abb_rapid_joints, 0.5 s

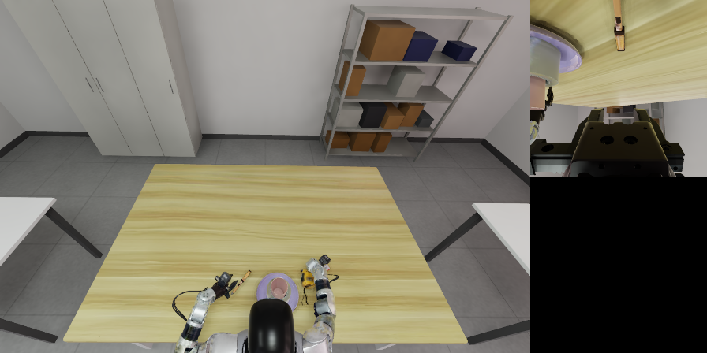R joints -46 -30 19 44 92 27 -65, 363 -266 29, 29 -39 -88, 79 61 -1, 61. L joints 5 46 10 -35 -34 49 -32, 270 150 133, 66 -55 -51, 64 77 0, 31. Camera -99 28 1144, 71 -1 -71, 1 -100 2
T_ROB_R: MoveAbsJ [-46.3,-29.7,18.7,43.9,91.9,27.0,-65.1], vmax, fine, tool0;
T_ROB_R: g_MoveTo 60.7;
T_ROB_L: MoveAbsJ [5.4,46.4,10.4,-35.4,-33.7,49.1,-31.9], vmax, fine, tool0;
T_ROB_L: g_MoveTo 30.8;

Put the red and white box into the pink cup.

T_ROB_R: MoveAbsJ [-47.6,-28.9,19.6,48.0,90.5,26.5,-61.8], vmax, fine, tool0;
T_ROB_R: g_MoveTo 59.3;
T_ROB_L: g_MoveTo 31.8;
